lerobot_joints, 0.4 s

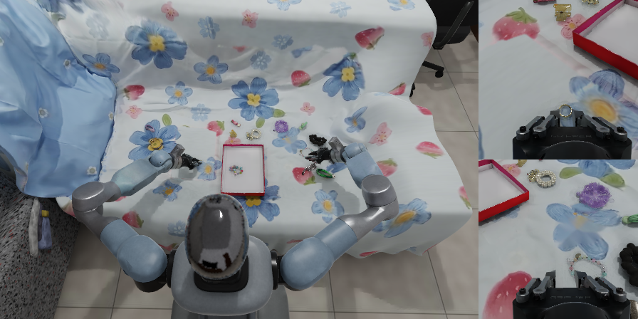R joints 32 37 -103 55 77 1 -43, 623 -388 56, 40 48 -78, 77 -64 0, 29. L joints -13 -40 70 -79 -70 23 13, 606 175 11, 43 -45 -79, -73 -69 0, 20. Camera -137 -48 1365, 49 1 -87, 1 -100 0
{"right_j1.pos": 32.3, "right_j2.pos": 36.7, "right_j3.pos": -102.8, "right_j4.pos": 55.0, "right_j5.pos": 76.8, "right_j6.pos": 0.8, "right_j7.pos": -42.8, "right_grip.pos": 28, "left_j1.pos": -13.4, "left_j2.pos": -40.3, "left_j3.pos": 70.5, "left_j4.pos": -78.6, "left_j5.pos": -69.6, "left_j6.pos": 22.9, "left_j7.pos": 12.7, "left_grip.pos": 19}

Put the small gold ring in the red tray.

{"right_j1.pos": 32.3, "right_j2.pos": 36.7, "right_j3.pos": -102.8, "right_j4.pos": 55.0, "right_j5.pos": 76.8, "right_j6.pos": 0.8, "right_j7.pos": -42.8, "right_grip.pos": 29, "left_j1.pos": -18.4, "left_j2.pos": -37.0, "left_j3.pos": 69.1, "left_j4.pos": -84.0, "left_j5.pos": -71.3, "left_j6.pos": 29.2, "left_j7.pos": 13.5, "left_grip.pos": 14}
